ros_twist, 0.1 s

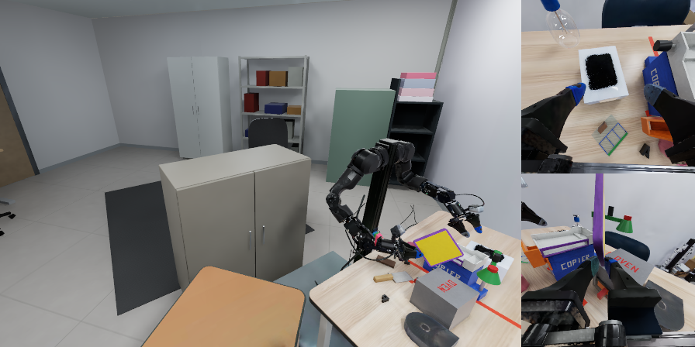R 306 -161 182, 80 60 -2, 60 -79 13, 8. L 366 226 148, 78 -18 -60, -17 -98 7, 95. Camera 590 -1112 843, -76 52 -39, 56 83 0

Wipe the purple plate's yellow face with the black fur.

right_twist: {linear: {x: -0.003, y: 0.008, z: -0.003}, angular: {x: -1.49, y: -1.08, z: 0.01}}
right_gripper: {position: 0.000}
left_twist: {linear: {x: 0.095, y: 0.030, z: -0.025}, angular: {x: 0.15, y: 0.55, z: 0.42}}
left_gripper: {position: 0.095}
